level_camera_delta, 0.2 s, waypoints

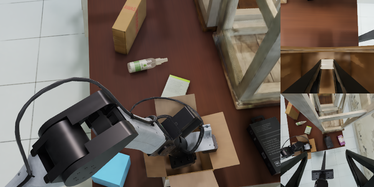R 360 354 273, 1 88 48, 100 0 -2, 98. L 136 813 268, 50 87 6, 15 -1 -99, 28. Camera 850, -1 86 51, 100 1 0

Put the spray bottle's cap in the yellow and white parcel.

R500500500500500500501 L504498504502499498495
